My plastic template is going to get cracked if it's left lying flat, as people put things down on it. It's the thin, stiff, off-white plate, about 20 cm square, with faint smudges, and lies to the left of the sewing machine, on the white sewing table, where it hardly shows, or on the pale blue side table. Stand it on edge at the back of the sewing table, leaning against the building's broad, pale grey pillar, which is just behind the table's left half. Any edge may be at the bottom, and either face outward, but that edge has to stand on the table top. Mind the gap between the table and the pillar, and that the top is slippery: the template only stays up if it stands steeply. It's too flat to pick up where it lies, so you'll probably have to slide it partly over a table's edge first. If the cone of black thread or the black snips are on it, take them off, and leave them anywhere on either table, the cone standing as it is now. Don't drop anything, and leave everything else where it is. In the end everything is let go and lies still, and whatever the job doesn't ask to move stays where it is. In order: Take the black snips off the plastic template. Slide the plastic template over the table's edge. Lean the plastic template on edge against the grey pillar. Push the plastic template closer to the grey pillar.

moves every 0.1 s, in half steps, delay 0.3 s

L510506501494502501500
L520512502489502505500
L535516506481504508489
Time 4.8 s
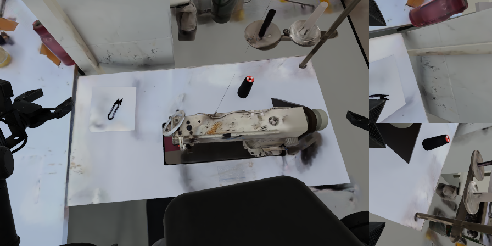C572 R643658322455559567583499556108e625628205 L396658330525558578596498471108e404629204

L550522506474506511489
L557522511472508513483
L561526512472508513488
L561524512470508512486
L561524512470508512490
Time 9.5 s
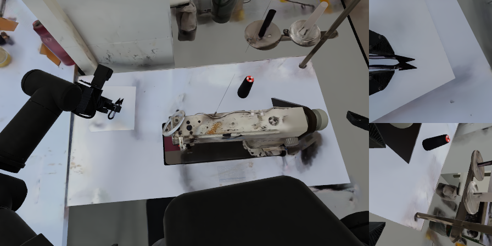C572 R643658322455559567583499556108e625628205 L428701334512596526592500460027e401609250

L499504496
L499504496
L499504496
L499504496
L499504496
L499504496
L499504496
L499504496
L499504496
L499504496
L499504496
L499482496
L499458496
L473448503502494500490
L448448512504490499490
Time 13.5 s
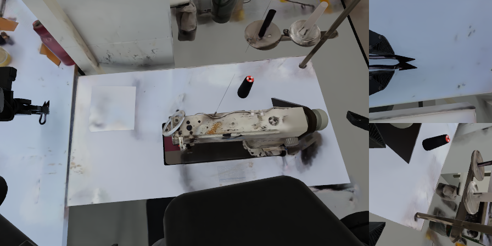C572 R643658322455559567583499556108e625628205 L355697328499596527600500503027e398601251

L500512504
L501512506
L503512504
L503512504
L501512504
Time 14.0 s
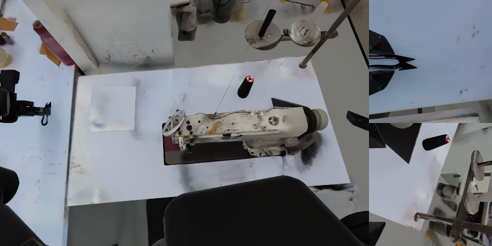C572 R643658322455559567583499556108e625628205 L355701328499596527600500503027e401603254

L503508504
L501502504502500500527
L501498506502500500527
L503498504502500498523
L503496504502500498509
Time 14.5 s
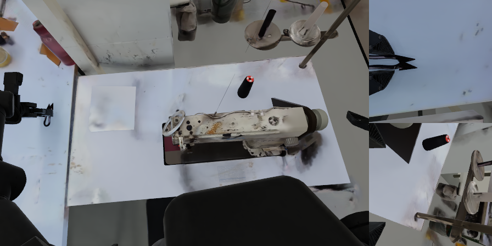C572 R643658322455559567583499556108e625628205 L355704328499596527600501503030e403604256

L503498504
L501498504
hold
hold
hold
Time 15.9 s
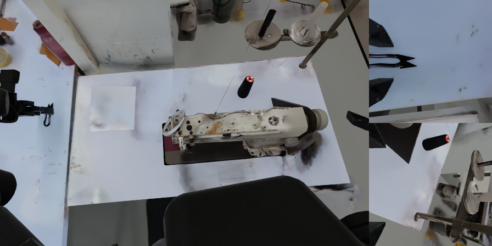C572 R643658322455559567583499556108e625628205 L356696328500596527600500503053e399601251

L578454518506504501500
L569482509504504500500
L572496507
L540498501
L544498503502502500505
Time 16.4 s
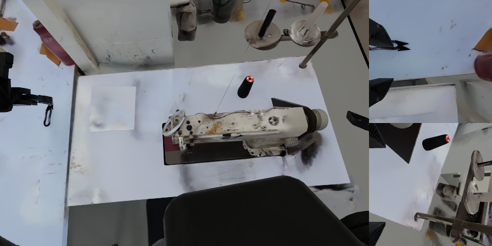C572 R643658322455559567583499556108e625628205 L371680332500595531600500502053e392595243

L558498505504500500505
L570496507504502499500
L540498501
L544500501
L558498505502502502500
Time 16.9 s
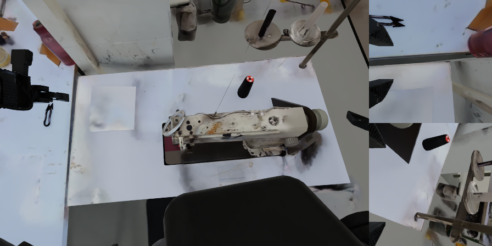C572 R643658322455559567583499556108e625628205 L385678334500594534600500501057e392598241

L575496509
L544498503502502500500
L546498506502502498500
L556498507504500500500
L571496511
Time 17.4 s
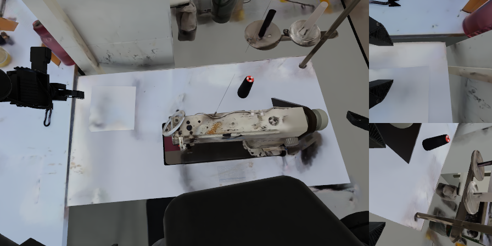C572 R643658322455559567583499556108e625628205 L399677336501593536600500499057e393601241

L544500503
L538498505502502500505
L540498505504502500505e500500502
L546500506e501500504
L528500501
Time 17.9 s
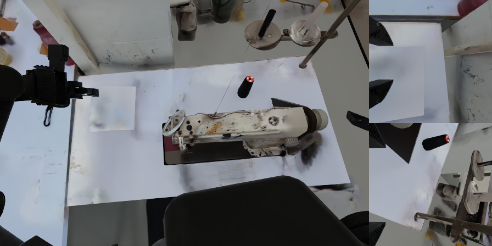C572 R643658322455559567583499556108e625628205 L410675338500592538600501499059e395604243

L524496505
L518498504
L514498504
L512498501502500500500
L514498502
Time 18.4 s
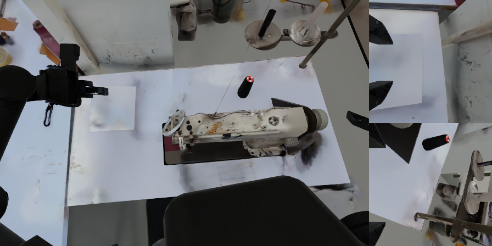C572 R643658322455559567583499556108e625628205 L419675339501592539600500498062e396605244

L514502500
L514500502
L514500500
L506500501
hold
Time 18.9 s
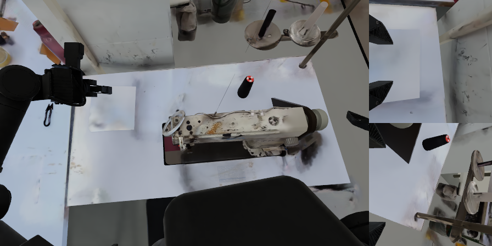C572 R643658322455559567583499556108e625628205 L423674340501592540600500498062e396605244

hold
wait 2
L498514514508500501500
L500526530512500501500
L503544537514502500500
L504550549518502498500
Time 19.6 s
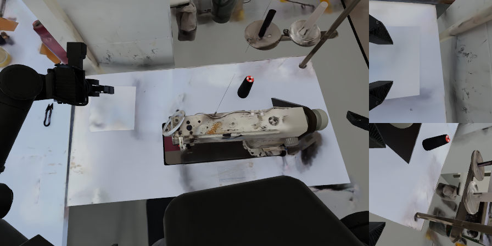C572 R643658322455559567583499556108e625628205 L423675342501590543600500498062e397607245

L502546536514500500500
L503546537512500499500
L502550547516500500500
L503554545516500500500
L504552535512500499500
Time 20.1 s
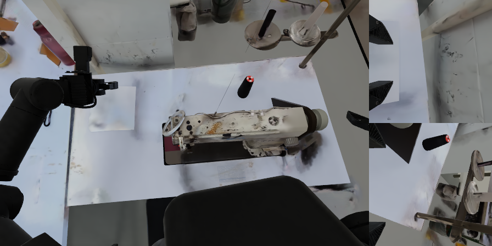C572 R643658322455559567583499556108e625628205 L423684355501583556600500497062e400612245

L502544531510500499500
L501538524510500499500
L500530516506498499500
L499530506
L500526504502500500500
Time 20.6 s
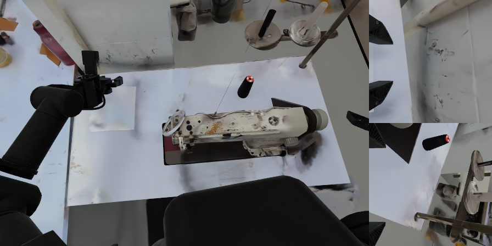C572 R643658322455559567583499556108e625628205 L424694366502574567600500497062e405618247

L498524500
L500522498
L500520498
L500518498
L500518496
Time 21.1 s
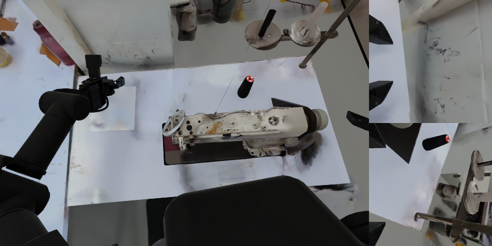C572 R643658322455559567583499556108e625628205 L424699367501573568600500498062e407620248

L500516496
L500512496
L499508496
L499508494
L499508494e505510495
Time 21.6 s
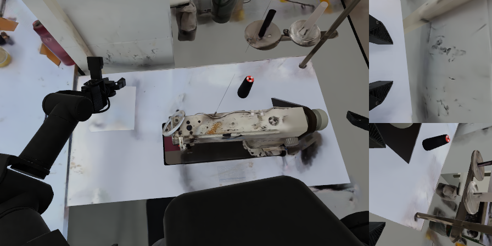C572 R643658322455559567583499556108e625628205 L424702368502573569600500498062e409622248

L499508494
L501508494
L501508494
L501508494
L501508494
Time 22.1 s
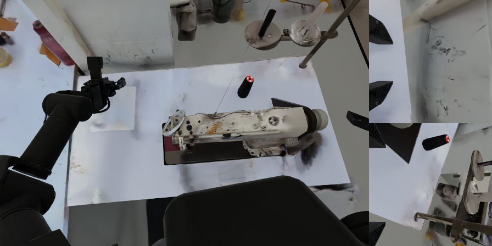C572 R643658322455559567583499556108e625628205 L424702368502573569600500498062e409622247

L501508494
L501508494
L501508494
L501508494
L500506480
L500504466
L498506451
L497506445500498500500
L497506441
L497506441498498500500
L497506441
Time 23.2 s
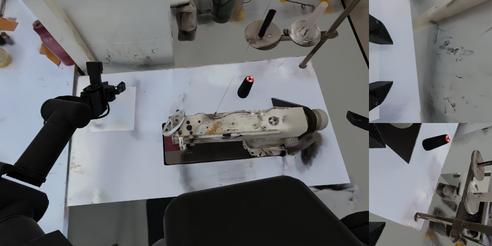C572 R643658322455559567583499556108e625628205 L424702360501572569600500499063e405622241

L497506443498498500500
L497506441
L499506441500498502500
L499506441e486496454
L501506440498498500500
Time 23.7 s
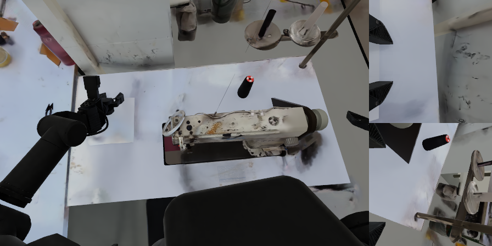C572 R643658322455559567583499556108e625628205 L423702346500573569600499501063e399620230

L499506441
L499506441
L499506441498498502500
L499506441
L503506440498498500500
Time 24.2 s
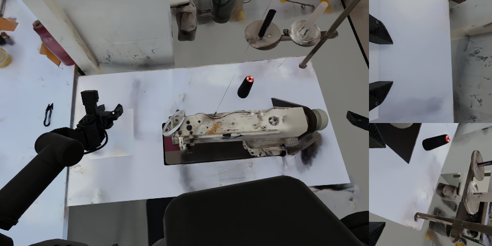C572 R643658322455559567583499556108e625628205 L423702333498572569600500503063e394616220

L501506440
L503506440
L503506440498498502500
L503506440
L505506440
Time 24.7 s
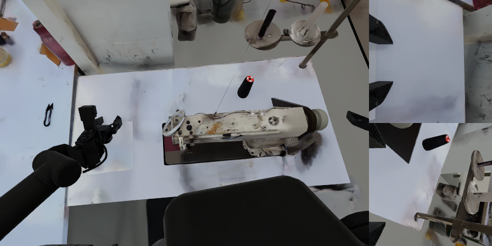C572 R643658322455559567583499556108e625628205 L423702319496572569600500506063e390609213

L505506440498500500500
L507506440
L507506440498500500500
L507506440
L507506440498500502500
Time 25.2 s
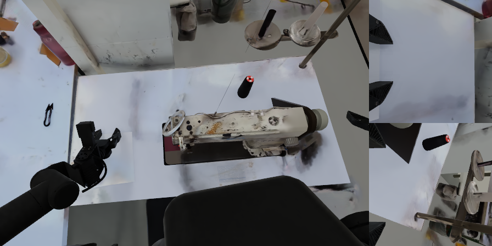C572 R643658322455559567583499556108e625628205 L424702306495572569600499508063e387601209

L507506440
L509506441498500500500
L509506443
L509506461
L508506467498500502500
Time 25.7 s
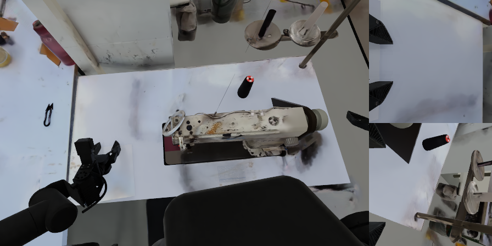C572 R643658322455559567583499556108e625628205 L424702292493572569599500511063e386595207

L508506465
L508506465
L508506471
L507506475498500500500
L507506477
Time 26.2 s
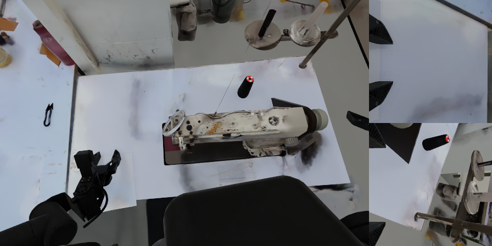C572 R643658322455559567583499556108e625628205 L425702284492572569599500512063e385593206

L507506479
L507506479
L505506478
L504506480
L505506489
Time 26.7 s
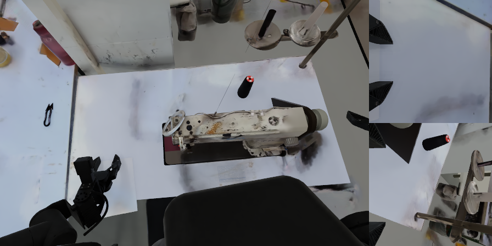C572 R643658322455559567583499556108e625628205 L426702280491572569599500513063e385592206

L505506493
L505506493
L505506493
L505506493
L505506495
L505506495
L505506493
L505506493
L505506495
L505506495
L505506493
L505506493
L504488500
L503472506498504504500
L505450507502512514500
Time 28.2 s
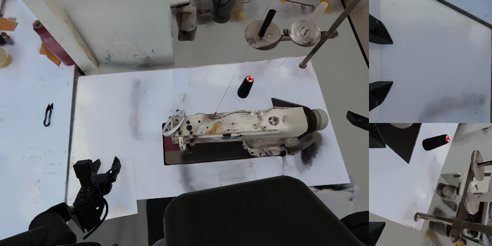C572 R643658322455559567583499556108e625628205 L426702279491572569599500513063e385590206

L509434505507518523500
L514446488509522527500
L516466472507522527500
L515484460505522527500
L515490458507524527500
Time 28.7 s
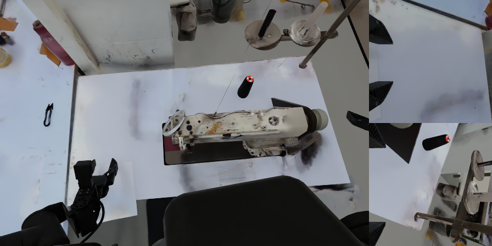C572 R643658322455559567583499556108e625628205 L425692276486570570599516504063e384584209

L516496456504522529493
L516498454504520529493
L518496456507522527491
L516498454505522527495
L514498455506522529494
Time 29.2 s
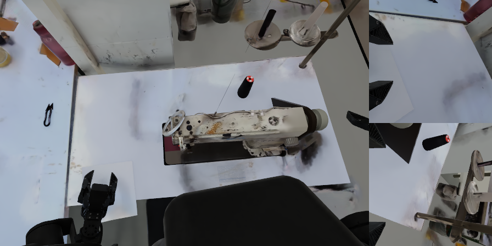C572 R643658322455559567583499556108e625628205 L426690263481563575590542487058e384585207

L516498456506522529500
L514500453505520527494
L514500455507520527500
L512500455506522529494
L512500455506520529500
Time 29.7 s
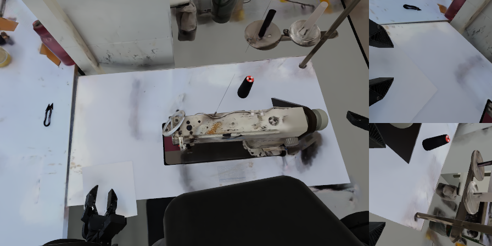C572 R643658322455559567583499556108e625628205 L429690249480555581571565473050e385590202

L512498455506520529494
L512500455504520529500
L510500455506520529494
L512498455506520529500
L511500457505520527494e518514454
